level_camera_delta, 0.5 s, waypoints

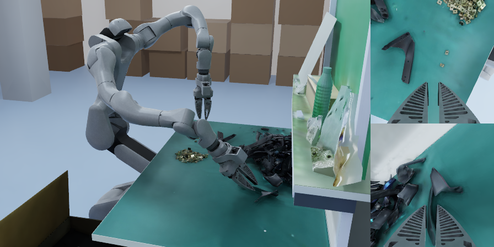R 269 780 1420, 66 75 9, -48 51 -71, 23. L 94 710 2034, 0 100 0, -99 0 -13, 24. Camera 812, 0 34 94, 100 0 0

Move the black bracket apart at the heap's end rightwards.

R501502501500500500501 L511486519500495499501
